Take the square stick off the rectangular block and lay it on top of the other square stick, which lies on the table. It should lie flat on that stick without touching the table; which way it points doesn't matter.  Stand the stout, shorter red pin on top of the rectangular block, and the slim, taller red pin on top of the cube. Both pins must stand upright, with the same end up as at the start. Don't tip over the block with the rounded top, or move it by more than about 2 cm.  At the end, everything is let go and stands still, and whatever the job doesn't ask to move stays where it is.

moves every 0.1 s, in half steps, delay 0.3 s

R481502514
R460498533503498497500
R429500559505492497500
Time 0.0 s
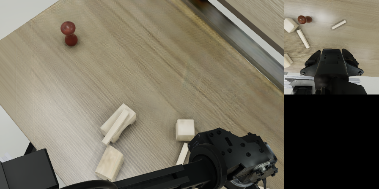C565 R531667284500600491425506566051

R404500587507488496500
R391500600510484498500
R385502601510480498500
R391508591508480498485
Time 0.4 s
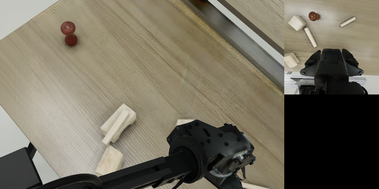C565 R522668290499600491425505566051

R398512584508480500485
R409514571506484501484
R417516561506486501491
R447520538504490501495
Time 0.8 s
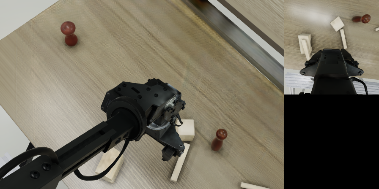C565 R502670307500600496420503560041

R475522516
R493514504
R494504501
R495498503
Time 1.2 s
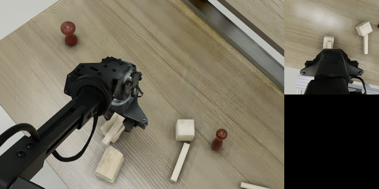C565 R491673317501600499416501554028

R495498503
R495498505
R495498503
R497498503
R497498503
hold
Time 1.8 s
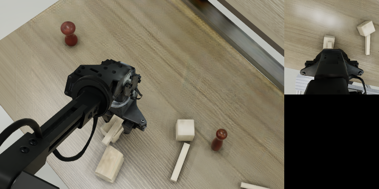C565 R490674317500600499416501554028

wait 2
R500506502
R498514500
R498510500
R498512498
